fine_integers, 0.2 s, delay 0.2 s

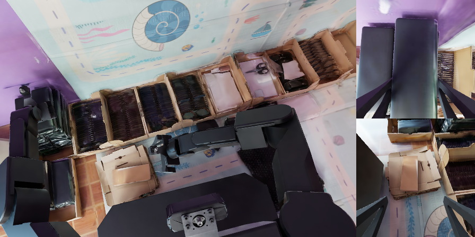R 332 62 185, 5 71 -70, 100 -6 1, 99. L 605 459 239, 49 4 -87, 9 -100 0, 74. Camera 96 30 1182, 35 -9 -93, -24 -97 0
33190,6183,18548,-18202,-17145,-7655,9902,60515,45876,23943,-30162,-1342,-7910,7358

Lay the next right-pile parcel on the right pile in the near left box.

33163,6191,18526,-18200,-17153,-7646,9992,55500,45995,27658,-30233,-803,-8116,3257
